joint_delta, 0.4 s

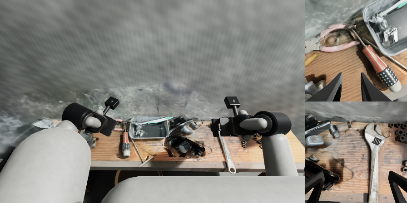R joints 25 18 11 -149 37 89 19, 418 -222 155, 53 3 -85, 3 -100 -1, 89. L joints 15 52 4 -138 33 71 -7, 447 249 126, 45 -14 -88, -44 -90 -8, 26. Torso joints 562. Base. Camera 64 60 671, 70 1 -71, 0 -100 -1

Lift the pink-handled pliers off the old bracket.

L385615337580417374381500 B500500500
